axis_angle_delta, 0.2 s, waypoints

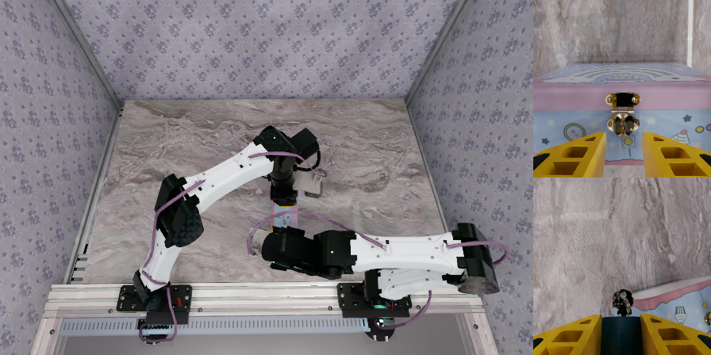R 112 -18 171, 51 44 -74, 86 -27 43, 24. L 242 -66 162, -1 -18 -98, -99 10 0, 24. Camera -160 -1 958, 50 -1 -86, -1 -100 0

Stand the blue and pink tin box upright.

right position: 0.3 1.0 -0.2; rotation: 0.30 -0.56 -0.77 7.2; gripper: 1.3
left position: 0.1 -0.2 -0.6; rotation: 0.82 -0.57 0.07 3.0; gripper: 2.3
